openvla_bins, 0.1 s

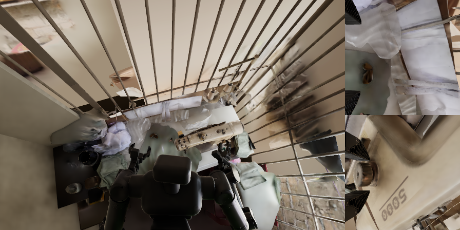R 423 228 1350, 22 -64 73, 66 -46 -60, 53. L -232 228 1272, 13 -55 82, 98 17 -3, 105. Camera 1454, 1 -35 -94

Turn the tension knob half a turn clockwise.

122 136 119 130 129 125 129 128 128 128 128 128 128 255
